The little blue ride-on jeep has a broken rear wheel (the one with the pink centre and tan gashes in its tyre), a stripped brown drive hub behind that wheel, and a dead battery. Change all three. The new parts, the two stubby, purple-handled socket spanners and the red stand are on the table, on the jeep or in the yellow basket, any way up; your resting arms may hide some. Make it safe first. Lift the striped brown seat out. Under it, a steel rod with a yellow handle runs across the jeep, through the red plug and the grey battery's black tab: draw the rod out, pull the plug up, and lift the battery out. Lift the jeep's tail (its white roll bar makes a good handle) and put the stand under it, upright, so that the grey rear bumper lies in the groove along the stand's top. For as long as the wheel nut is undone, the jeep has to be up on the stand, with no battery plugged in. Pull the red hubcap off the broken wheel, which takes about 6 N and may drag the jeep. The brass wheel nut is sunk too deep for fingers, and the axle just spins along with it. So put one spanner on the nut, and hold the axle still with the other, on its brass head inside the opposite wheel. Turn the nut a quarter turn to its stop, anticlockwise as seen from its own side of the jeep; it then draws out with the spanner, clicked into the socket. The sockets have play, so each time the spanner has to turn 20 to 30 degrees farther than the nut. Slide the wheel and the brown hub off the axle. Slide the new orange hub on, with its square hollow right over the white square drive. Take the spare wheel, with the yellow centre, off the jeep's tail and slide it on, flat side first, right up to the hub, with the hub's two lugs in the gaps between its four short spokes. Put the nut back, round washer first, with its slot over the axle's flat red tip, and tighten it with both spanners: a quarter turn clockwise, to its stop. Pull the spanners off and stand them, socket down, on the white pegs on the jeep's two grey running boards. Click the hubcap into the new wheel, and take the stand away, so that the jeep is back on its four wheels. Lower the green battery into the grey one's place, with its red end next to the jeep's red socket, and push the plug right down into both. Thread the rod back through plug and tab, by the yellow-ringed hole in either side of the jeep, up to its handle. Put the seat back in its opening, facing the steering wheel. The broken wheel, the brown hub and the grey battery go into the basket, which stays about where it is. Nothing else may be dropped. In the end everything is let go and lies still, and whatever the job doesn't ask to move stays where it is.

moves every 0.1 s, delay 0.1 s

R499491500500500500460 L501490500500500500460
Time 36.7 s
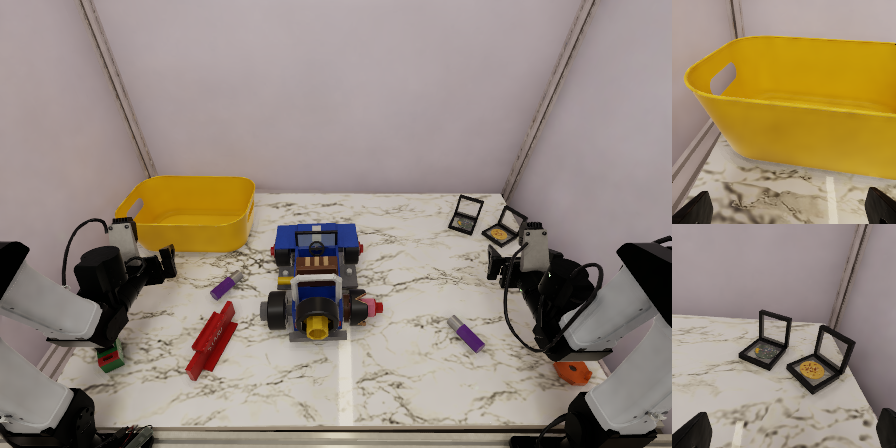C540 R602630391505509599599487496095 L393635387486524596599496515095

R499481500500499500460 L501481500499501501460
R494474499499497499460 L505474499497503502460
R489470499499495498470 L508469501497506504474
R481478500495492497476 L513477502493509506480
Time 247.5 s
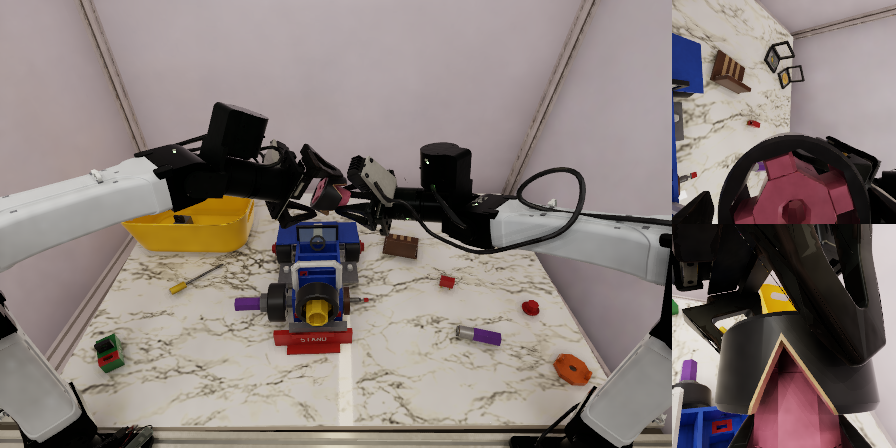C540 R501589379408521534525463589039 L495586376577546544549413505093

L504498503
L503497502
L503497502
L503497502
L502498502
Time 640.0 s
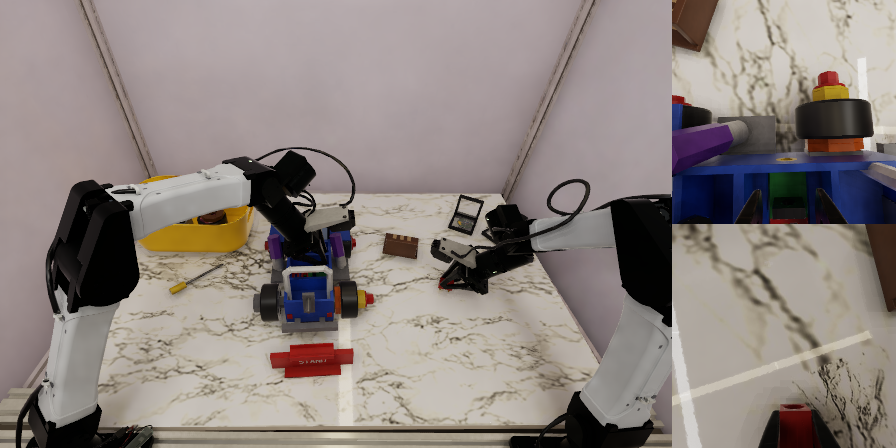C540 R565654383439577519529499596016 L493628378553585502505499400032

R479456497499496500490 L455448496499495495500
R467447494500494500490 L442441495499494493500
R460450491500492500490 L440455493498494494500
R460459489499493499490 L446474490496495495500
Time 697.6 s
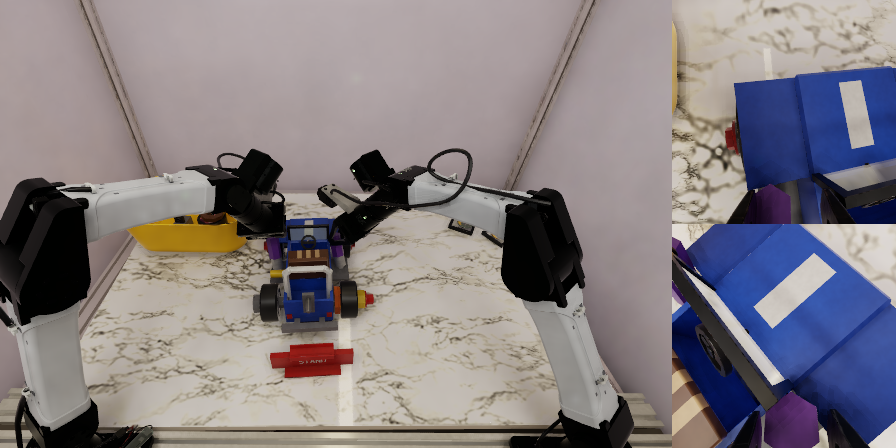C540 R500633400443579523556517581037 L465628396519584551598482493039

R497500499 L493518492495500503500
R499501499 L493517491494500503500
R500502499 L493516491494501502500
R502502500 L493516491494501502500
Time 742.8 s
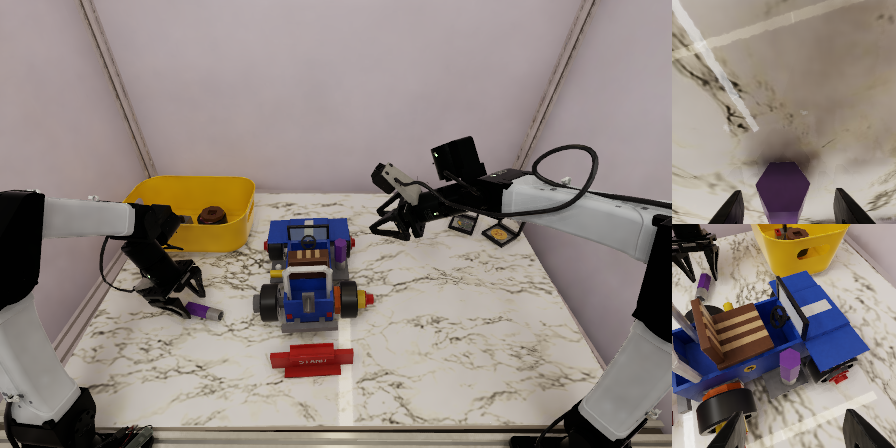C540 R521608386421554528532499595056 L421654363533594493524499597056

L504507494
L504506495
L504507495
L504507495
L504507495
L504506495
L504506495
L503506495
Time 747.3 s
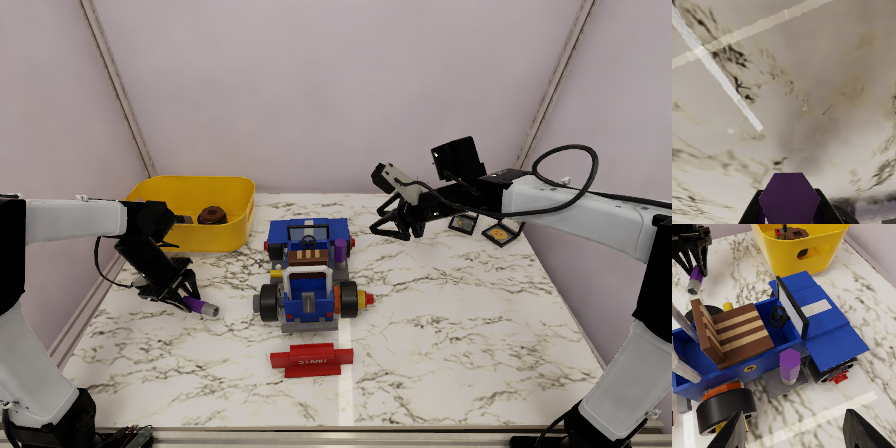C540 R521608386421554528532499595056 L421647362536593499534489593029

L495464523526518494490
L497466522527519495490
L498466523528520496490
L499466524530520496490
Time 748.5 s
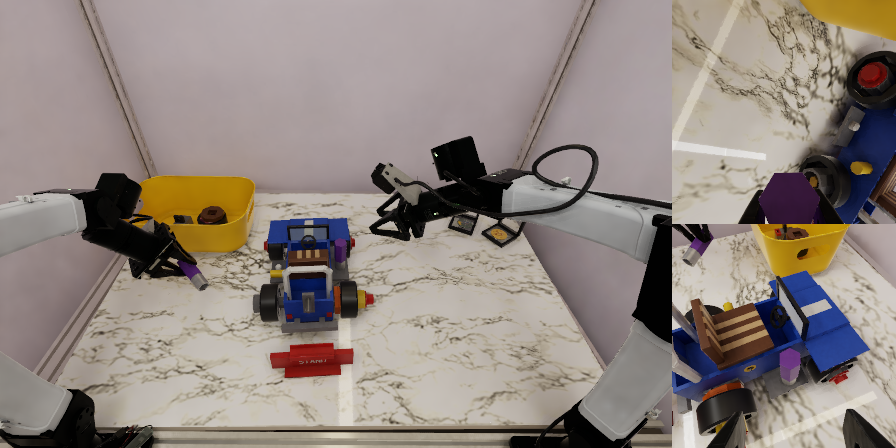C540 R521608386421554528532499595056 L422630372549582530569442543029

L508468523531521502490
L510468523532521503490
L511469523532521503490
L513469522532521503490
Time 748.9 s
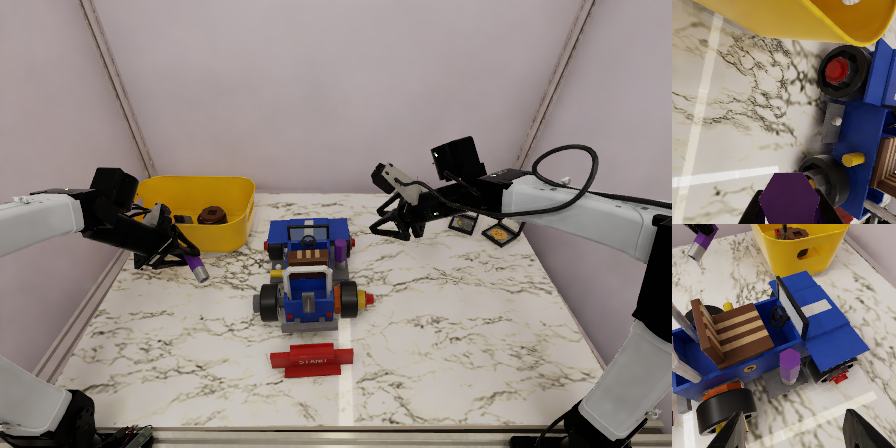C540 R521608386421554528532499595056 L423627377553576538576438518029

L515469521533521503490
L518469520533522503490
L519469519533522504490
L520469519534522504490
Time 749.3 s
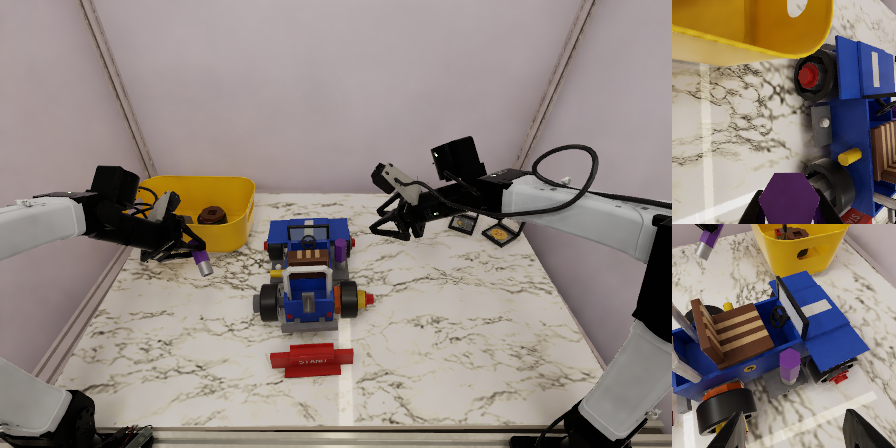C540 R521608386421554528532499595056 L426624380558570543579439492029

L521470519534522504490
L521472517534522504490
L521472518534521504490
L522474517534521503490
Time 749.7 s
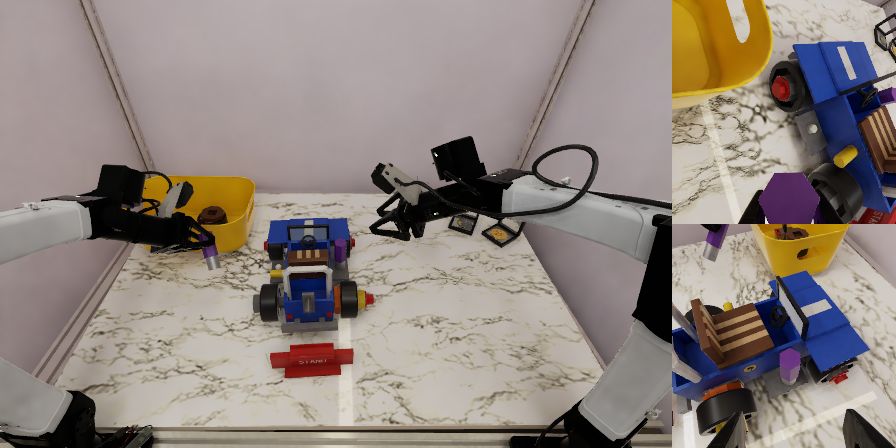C540 R521608386421554528532499595056 L431622383562563546578446468029

L522476516534521503490
L522479516534520503490
L523481516534520504490
L523483515534520504490
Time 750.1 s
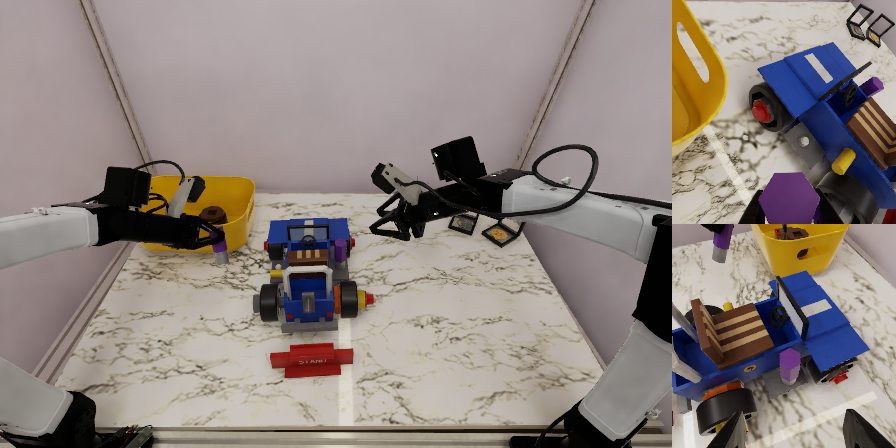C540 R521608386421554528532499595056 L436621385568555548572459444029

L523483514534520504490
L523483513534519503490
L524484512534519503490
L531488511532519502490
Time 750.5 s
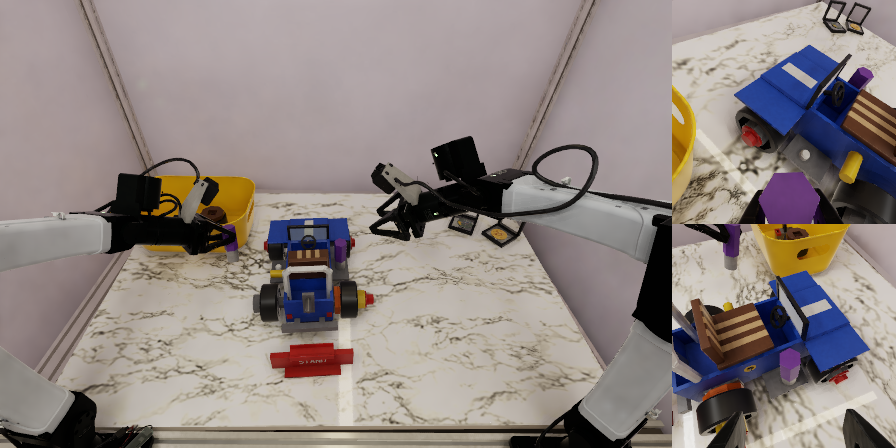C540 R521608386421554528532499595056 L442622387574548547563477426029

L538491511529519501490
L542495509523518500490
L541497507518516499490
L535494507515513498490
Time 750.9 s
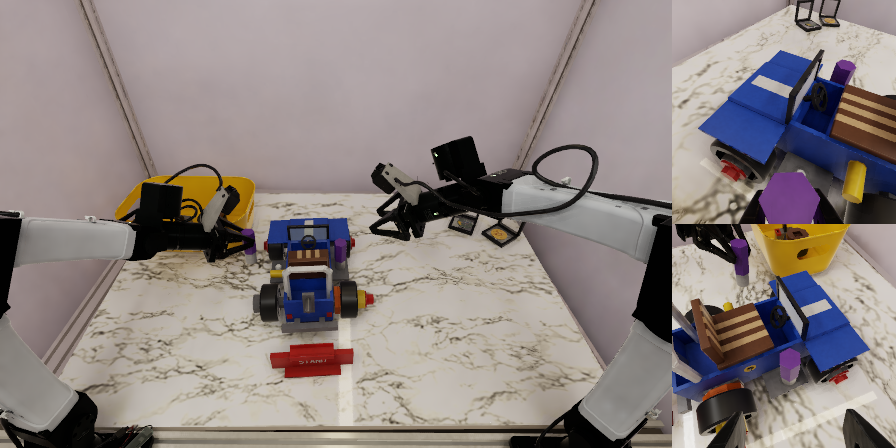C540 R521608386421554528532499595056 L454627387581543539548491413029

L523485510515509497490
L519482512514507496490
L517480513514506496490
L519482512513506496490
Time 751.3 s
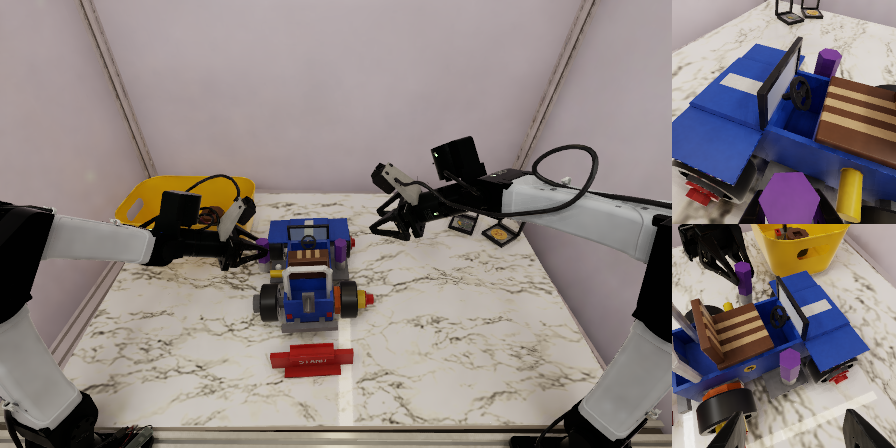C540 R521608386421554528532499595056 L459631387583543535542492410029

L518483511512506496490
L515480512512505496490
L512479513513504496490
L510480513513504496490
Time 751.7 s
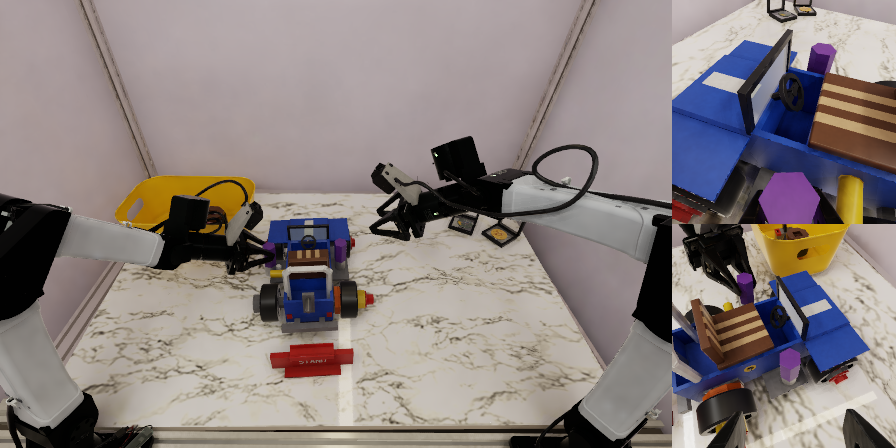C540 R521608386421554528532499595056 L462634386584543533540492409029

L510482513512504496490
L509483512511503496490
L508483512511503496490
L508482512512503496490
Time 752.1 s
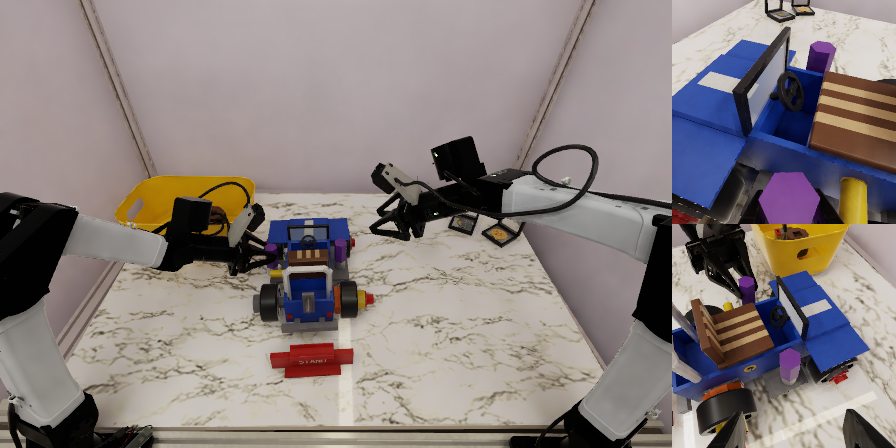C540 R521608386421554528532499595056 L463635386585543532539493408029

L508482512512503496490
L508482512512503496490
L508482512512503496490
L508482512512502496490
L508482512512502496490
L508482512512502496490
L508482512512502496490
L508482512512502496490
L508482512512502496490
L508482512512502496490
L508482512511502496490
L508482512512502496490
L508482512511502496490
L500500500500500500490
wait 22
L500496500
L499491499
L499487499
L499483499
L499480498
L499476499
L499475501
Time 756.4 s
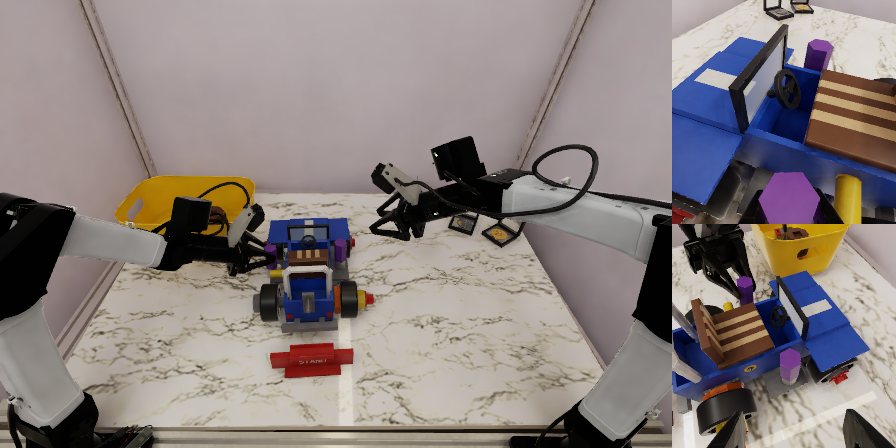C540 R521608386421554528532499595056 L463635385584544531539490408029

L500474503503500499490
L500474506505500498490
L501474507506500498490
L501474507506500498490
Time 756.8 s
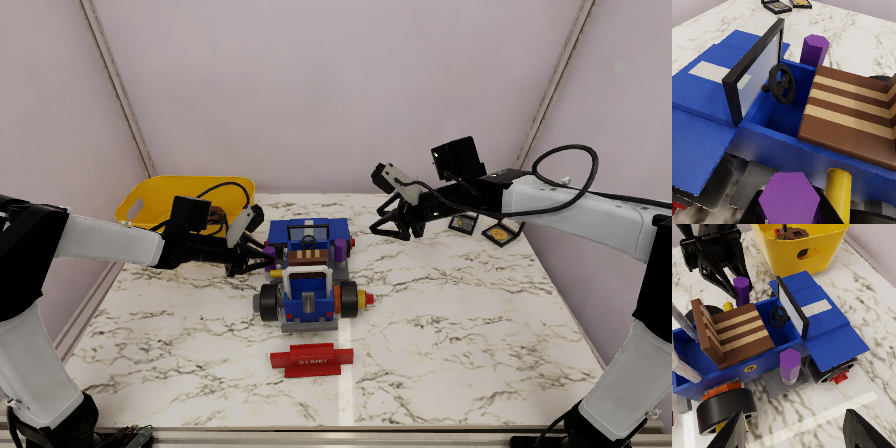C540 R521608386421554528532499595056 L462635384584546530539488409029

L501474507506500498490
L501474507506500498490
L501474508507500498490
L501474508507500498490
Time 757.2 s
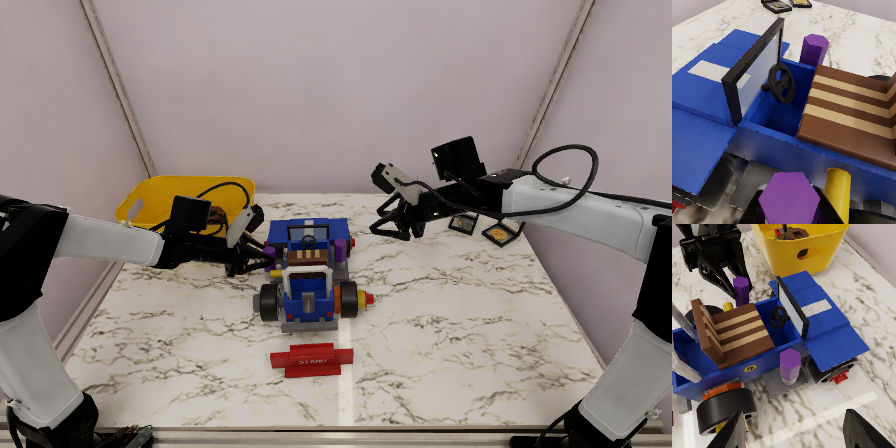C540 R521608386421554528532499595056 L462635384584546529539488409029

L501475508507500498490
L501479507506500498490
L501482506505500498490
L501482506506500498490
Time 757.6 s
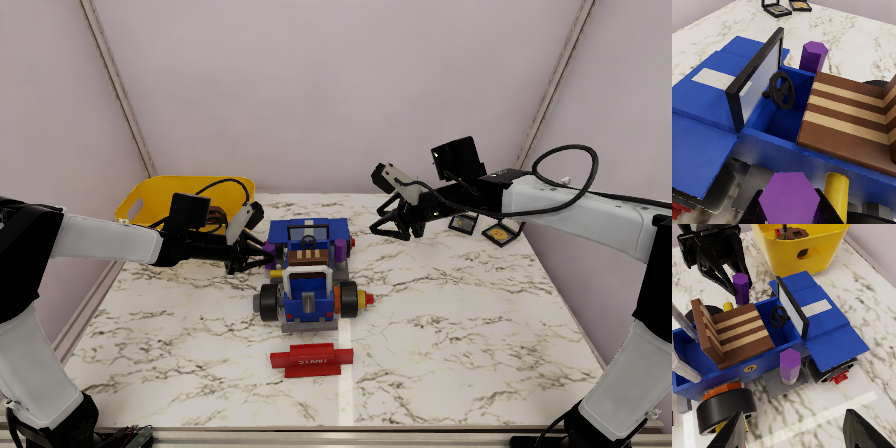C540 R521608386421554528532499595056 L462633384584545530539489409029

L501481507506500498490
L501481507506500498490
L501481506506500498490
L501481507506500498490
L501481507506500498490
L501481506506500498490
L501481507506500498490
L501481506506500498490
L501481506506500498490
L501481507506500498490
L501481507506500498490
L501481506506500498490
L501481506506500498490
L501481507506500498490
L501481507506500498490
L501481506506500498490
L501481507506500498490
L501481507506500498490
L501481506506500498490
L501481507506500498490
L501481506506500498490
L501481507506500498490
L501481507506500498490
L501481507506500498490
L501481506506500498490
L501481506506500498490
L500483506505500498490
L500485506505500498490
L500487506504500499490
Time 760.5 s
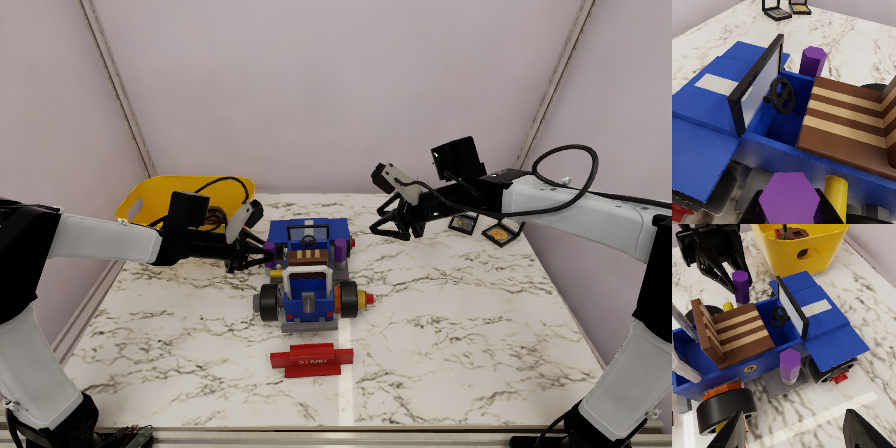C540 R521608386421554528532499595056 L462632384584545530539490408029

L500487505504500499490
L502485508507501497490
L506484511512503495490
L507483513515504493490
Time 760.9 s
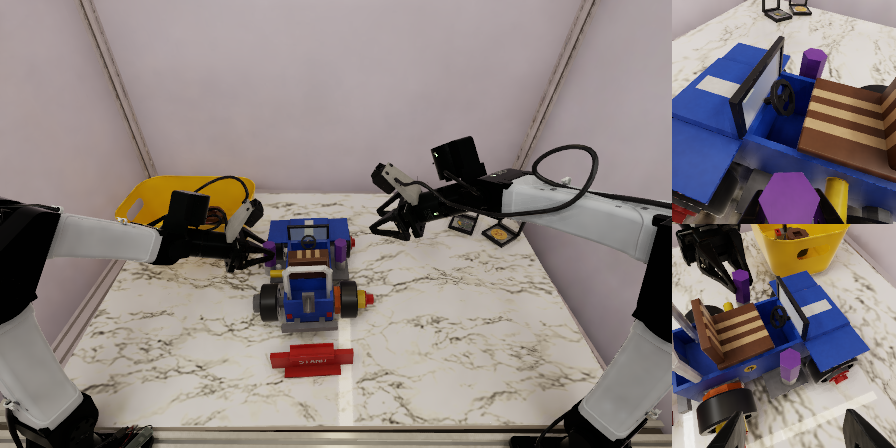C540 R521608386421554528532499595056 L463631385584544531539491408029

L507485511514503494490
L505491508510503496490
L502498504506502497490
L502501502503502498490
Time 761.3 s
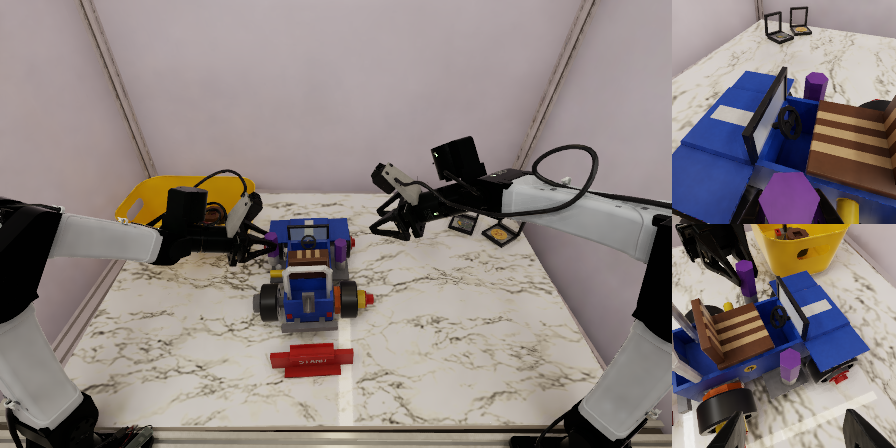C540 R521608386421554528532499595056 L464627388587537534537499407029

L501503502502502499490
L500505501
L500505501
L500505501
L500505501
L500505501
L500504501
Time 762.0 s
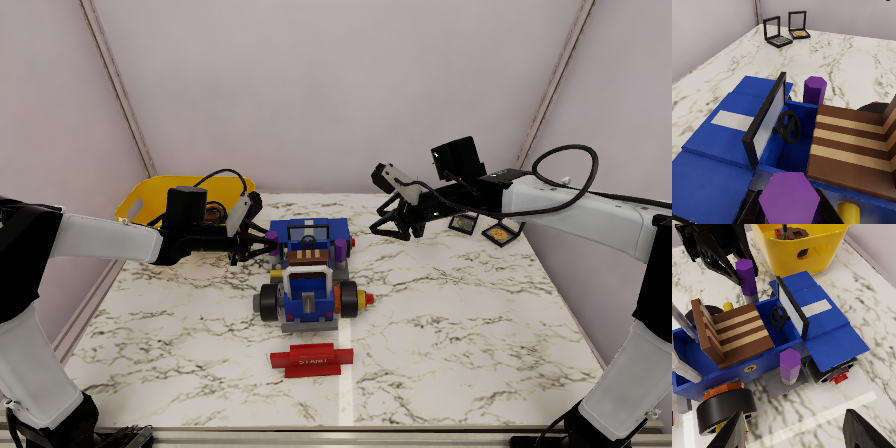C540 R521608386421554528532499595056 L464627388587536533536499407029

L500502502
hold
hold
hold
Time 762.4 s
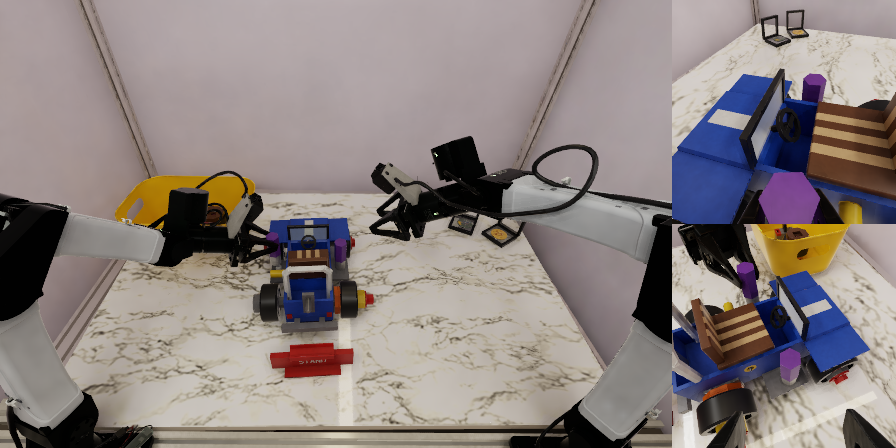C540 R521608386421554528532499595056 L465627388588536533535500406029

hold
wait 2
L499503501
L500505502
L501507502
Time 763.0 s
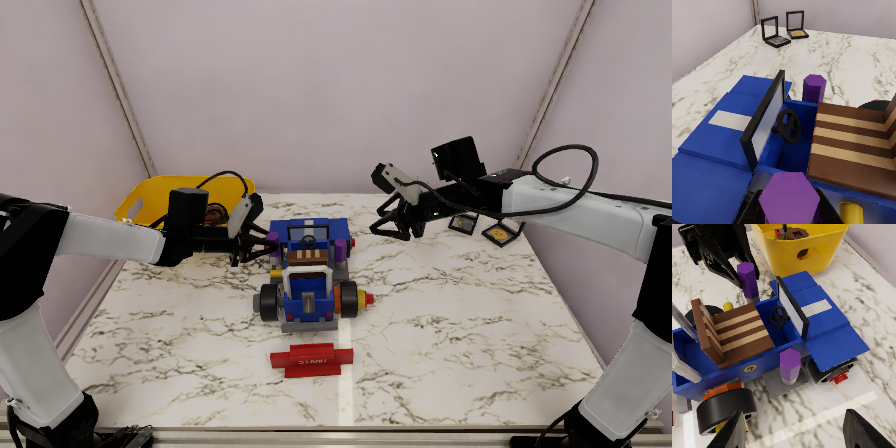C540 R521608386421554528532499595056 L465628388588535533535500406029

L502507502
L502506502
L501506503501500499490
L501505502
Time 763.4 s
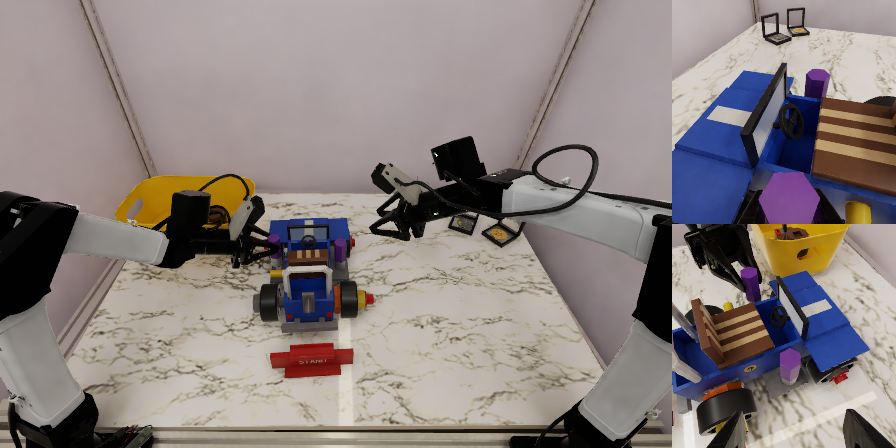C540 R521608386421554528532499595056 L465630389588535533535500406029

L501504502
hold
hold
hold
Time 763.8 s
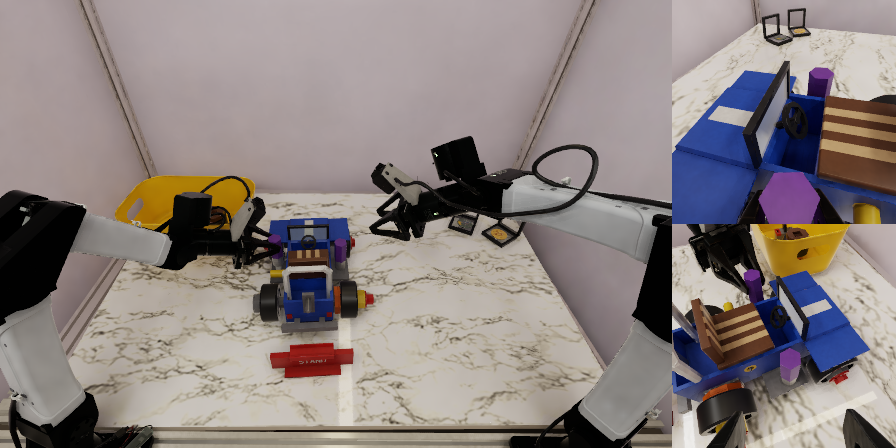C540 R521608386421554528532499595056 L465631390588534533535501406029

L499501499
L499502498
L499502498
L500502498
L499502498
L499502498
L499502498
L499502498
L499502498
L499502498
L499502498
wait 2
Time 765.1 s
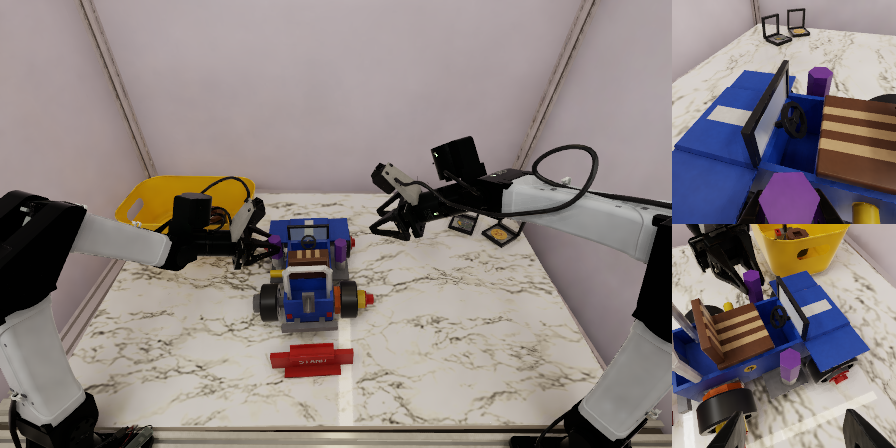C540 R521608386421554528532499595056 L465631389588534533535501406029

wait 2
L500501500
L500503500
L500505500
L500506500
L501507501
L501509501
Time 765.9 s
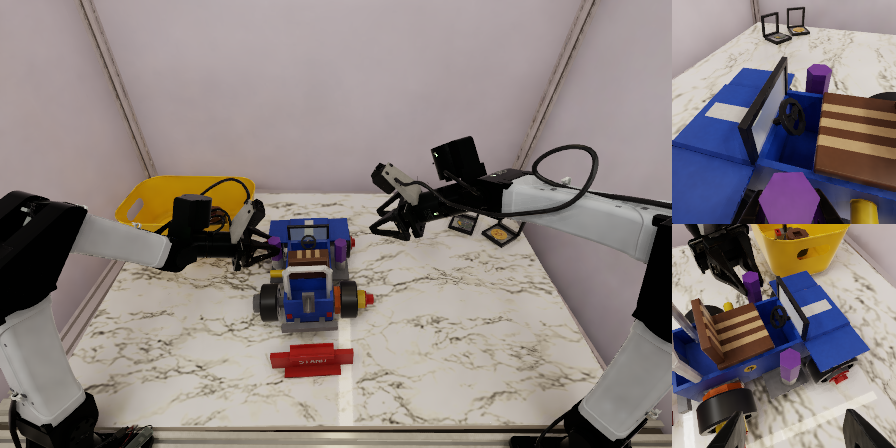C540 R521608386421554528532499595056 L465632389588535533535501406029

L501509502
L500509501
L500508502
L501507501
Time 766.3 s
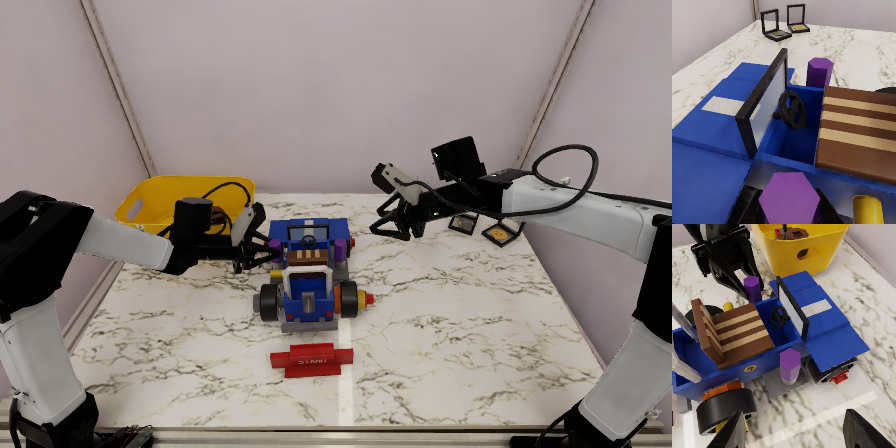C540 R521608386421554528532499595056 L465634389588535533535500406029

L501506502
L501505502
L501504502
L500503501
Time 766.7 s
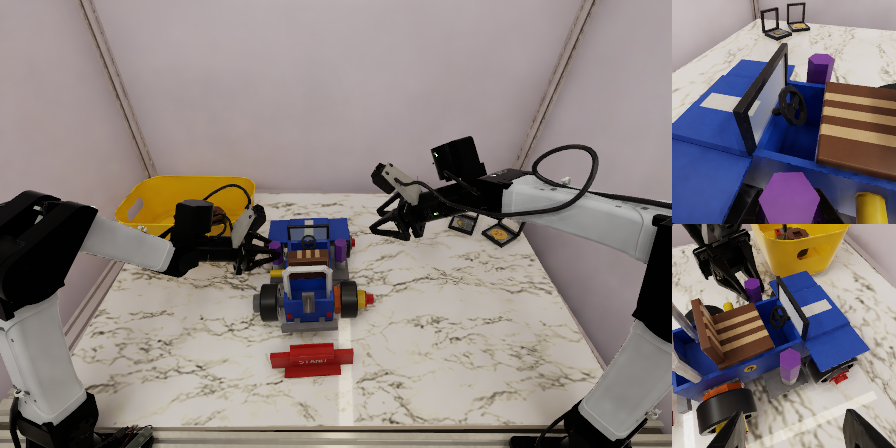C540 R521608386421554528532499595056 L465635389588535533535500406029

L500503501
L500503501
L501503501
L501503501
L500503501
L500503501
L501503501
L500503501
L500503501
L500503501
L501503501
L501503501499500500523
L500503501499500500523
L500503501499500500522
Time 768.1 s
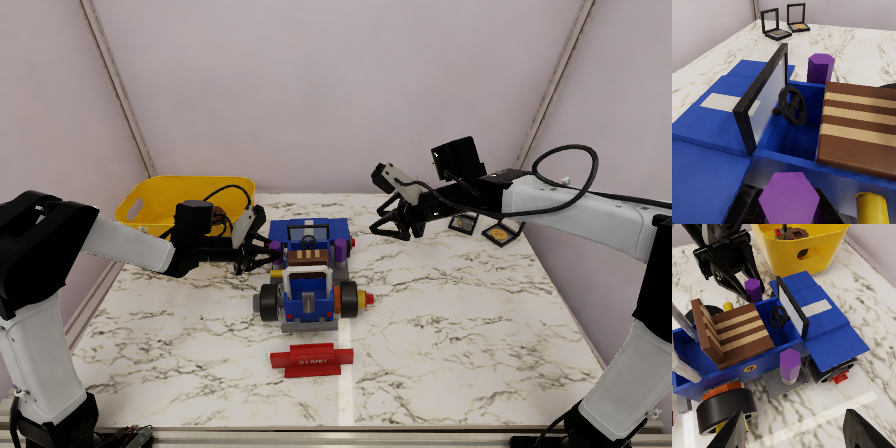C540 R521608386421554528532499595056 L465635389588534533535501406051

L500503501
L500503501
L500503501
L500503501
L501502501
hold
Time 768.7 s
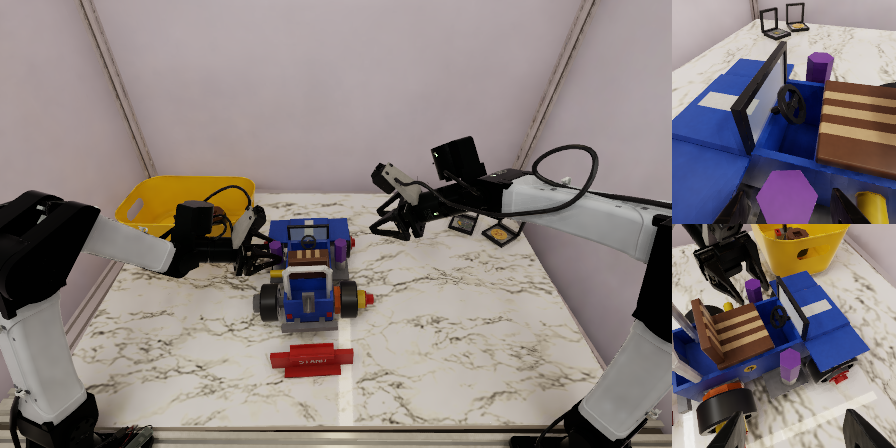C540 R521608386421554528532499595056 L465636389588534532534500406051

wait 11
L498497501
L497496500
L496494499
L495493498
L495490497
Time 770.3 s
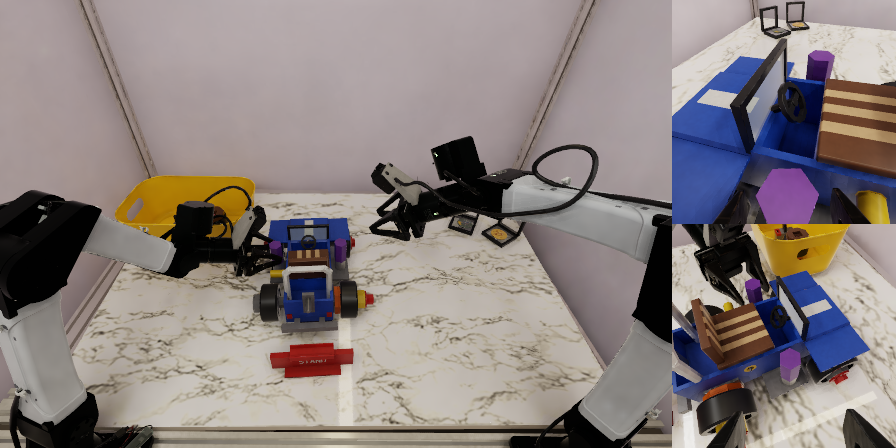C540 R521608386421554528532499595056 L465636389588535532534499406051

L494487497
L491484497
L490480496
L489477495503501499500
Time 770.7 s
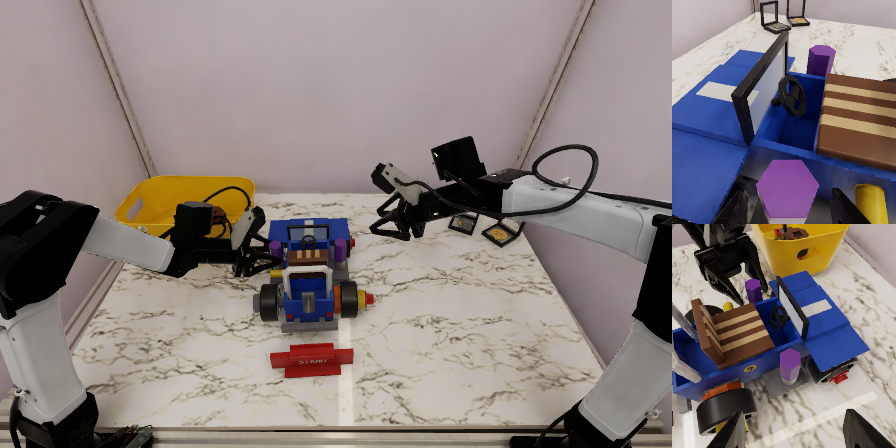C540 R521608386421554528532499595056 L464637388588536532535497406051

L489477494503501499500
L488478492503501500500
L488479492503502500500
L485479490503502500500
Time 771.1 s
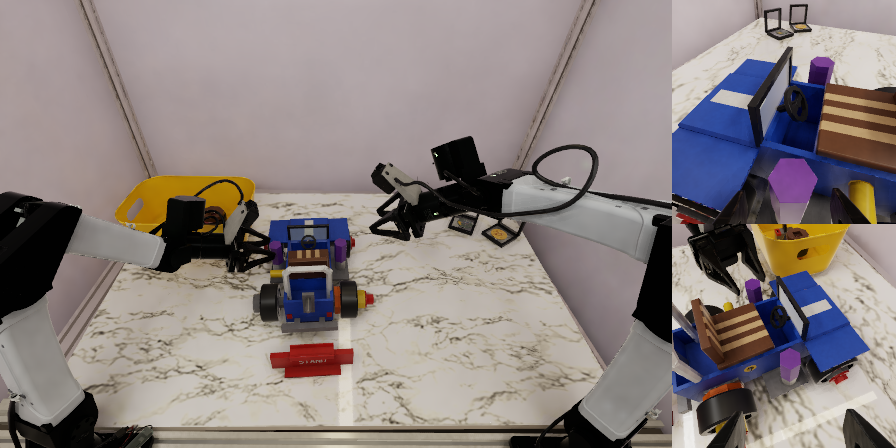C540 R521608386421554528532499595056 L461631388588535533536497407051

L483479489503502500500
L479476487503502500500
L476474484503502500500
L474474482502503501500
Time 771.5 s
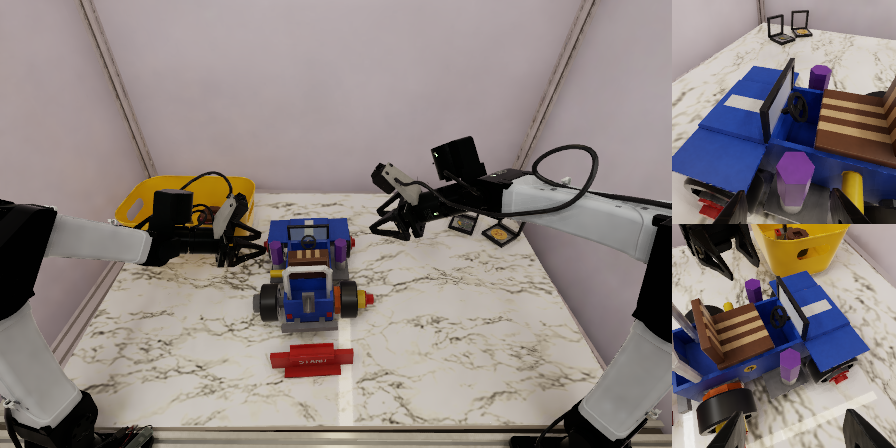C540 R521608386421554528532499595056 L456625387587534534537499407051

L473476480501503501500
L475480480500503501500
L478480481500503500500
L483481484501504500500
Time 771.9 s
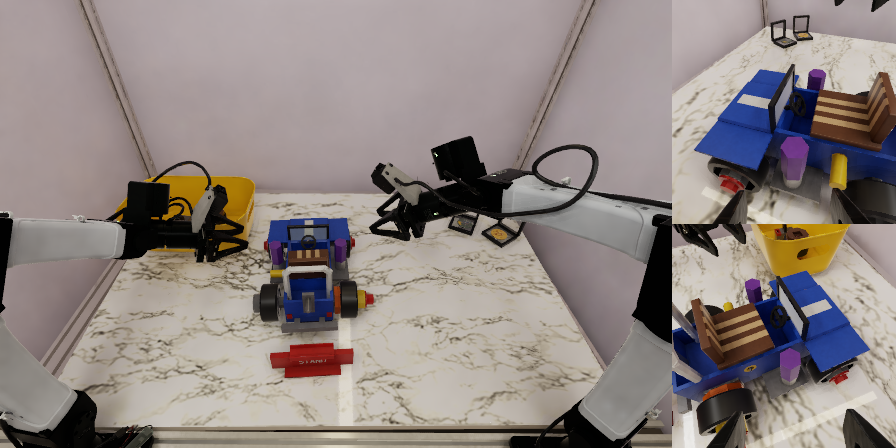C540 R521608386421554528532499595056 L447620384587535535538498407051

L487482486502504500500
L492485488502504500500
L495488489502503500500
L497490491502503499500
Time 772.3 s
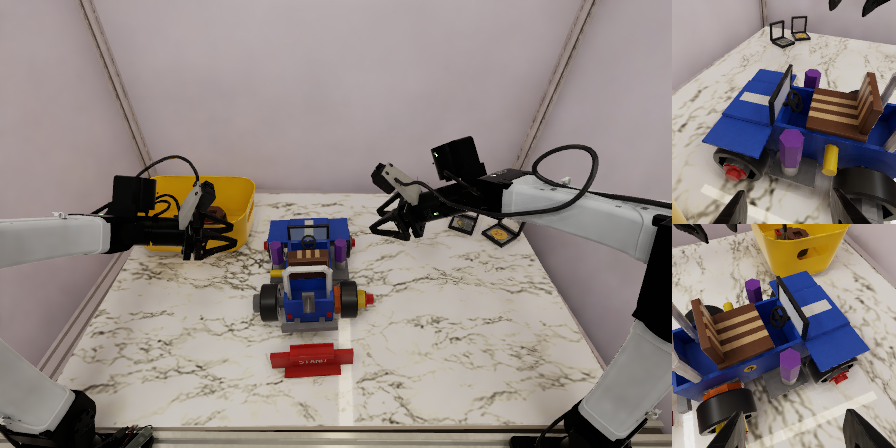C540 R521608386421554528532499595056 L444617382587536533537497407051

L498490493503503499500
L498490494503502499500
L498490494504502499500
L499490495504502500500
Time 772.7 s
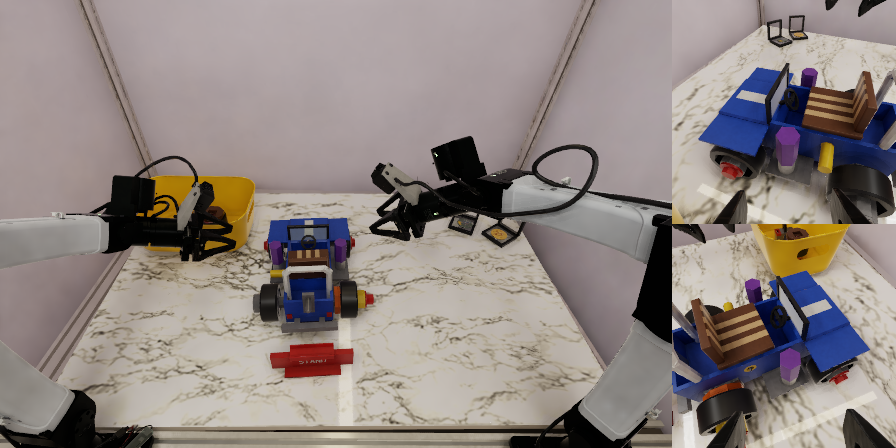C540 R521608386421554528532499595056 L444618382587536533536497407051

L499490495504502500500
L499490495504502499500
L499490495504502499500
L499490495504502499500
L499490495504502499500
L499490495504502499500
L499490495504502499500
L499491495503502500500
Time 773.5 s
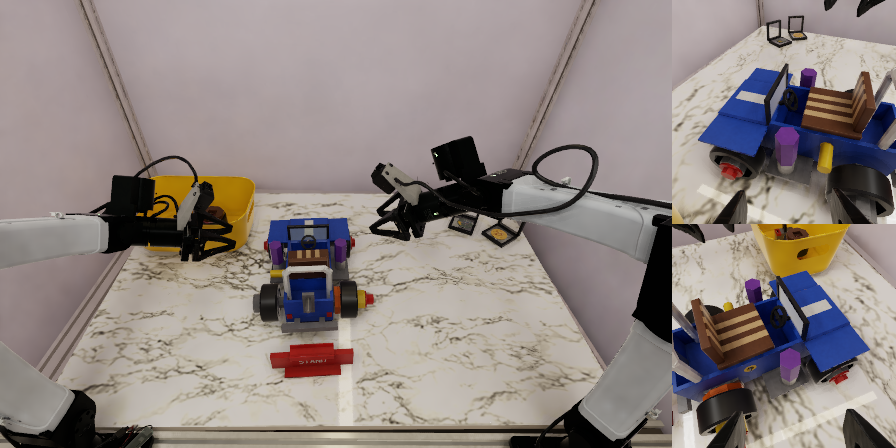C540 R521608386421554528532499595056 L444616381588535533535498407051

L499494496
L499499497
hold
hold
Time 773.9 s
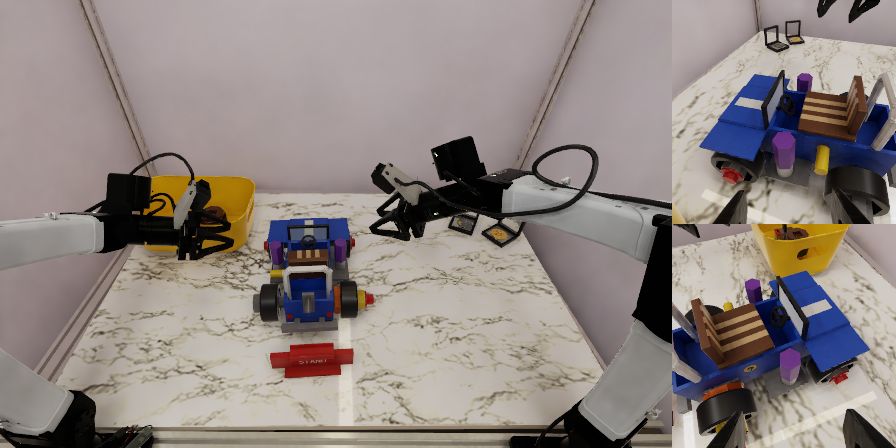C540 R521608386421554528532499595056 L444615380588535532534500406051

hold
hold
hold
hold
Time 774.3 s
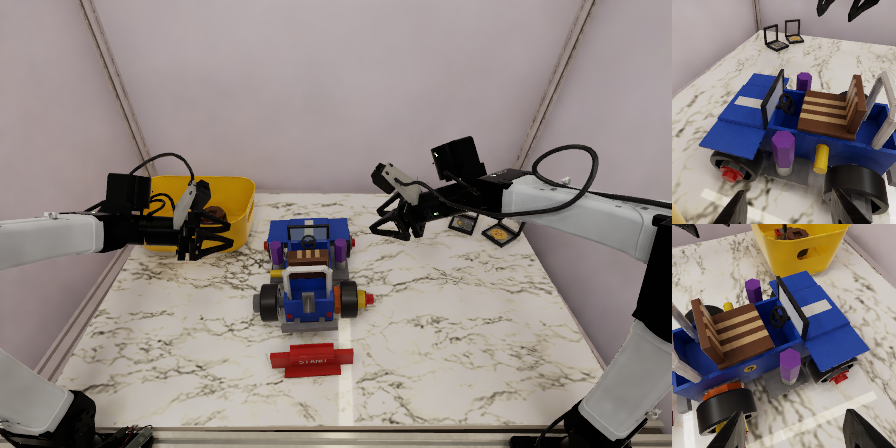C540 R521608386421554528532499595056 L444615380588535532534500406051

hold
hold
hold
hold
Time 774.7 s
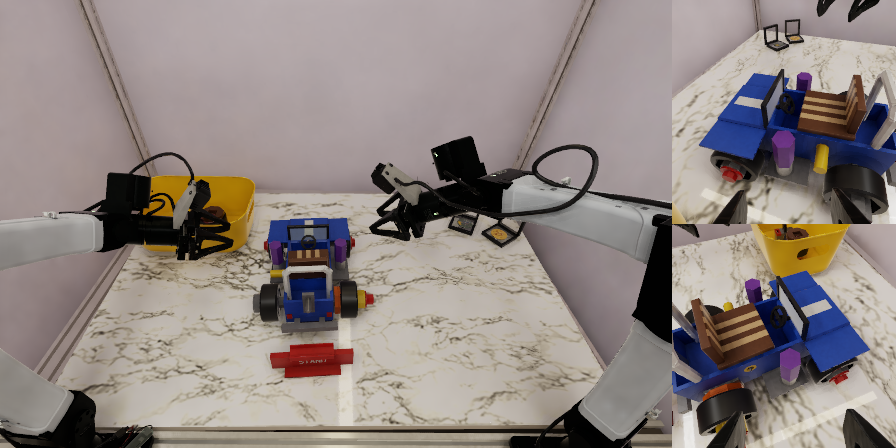C540 R521608386421554528532499595056 L444615380588535532534499406051

hold
hold
hold
hold
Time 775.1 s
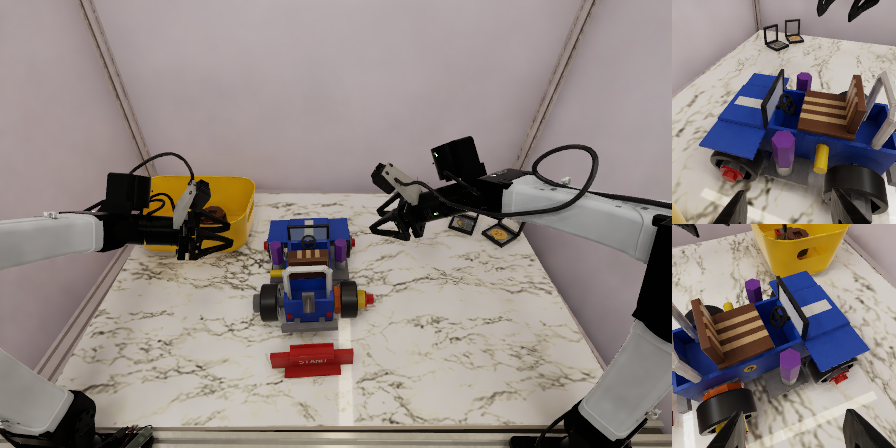C540 R521608386421554528532499595056 L444615380588535532534499406051

done
